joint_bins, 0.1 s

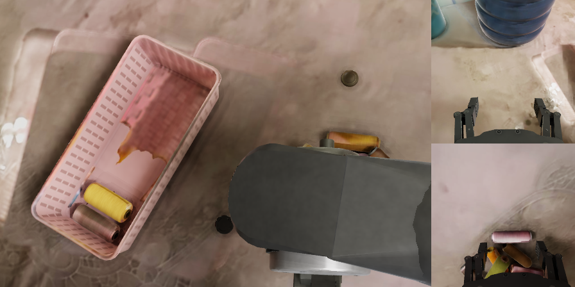R joints 104 42 -133 -130 -23 -11 57, 233 -154 39, 0 0 -100, -18 98 0, 64. L joints 75 33 -82 -125 -52 33 -53, 257 438 240, 74 -30 -60, -36 -93 1, 72. Camera 187 -178 692, 18 24 -95, 20 -96 -20

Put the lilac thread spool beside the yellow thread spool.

121 130 132 130 124 127 130 228 128 128 128 128 128 128 128 255
